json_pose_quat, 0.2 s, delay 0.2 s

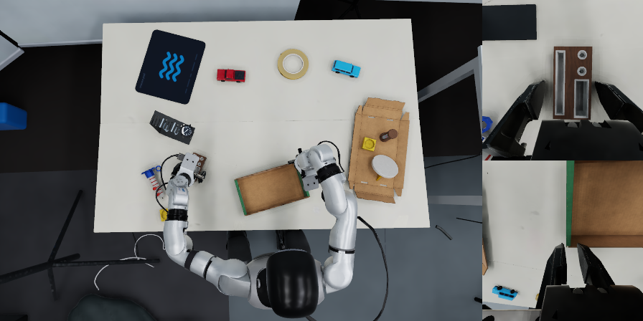R 325 -96 82, 1 -3 -100, -23 97 -3, 19. L 336 280 12, 45 -20 -87, -41 -91 0, 76. Camera 224 109 1222, 11 0 -99, -4 -100 0
{"right": {"position": [0.325, -0.096, 0.082], "rotation": [0.001, -0.115, 0.993, -0.014], "gripper": 0.019}, "left": {"position": [0.336, 0.280, 0.012], "rotation": [0.053, 0.946, -0.202, 0.250], "gripper": 0.076}}

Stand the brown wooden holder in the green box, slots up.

{"right": {"position": [0.324, -0.096, 0.082], "rotation": [0.002, -0.115, 0.993, -0.014], "gripper": 0.018}, "left": {"position": [0.336, 0.279, 0.012], "rotation": [0.055, 0.945, -0.202, 0.250], "gripper": 0.007}}
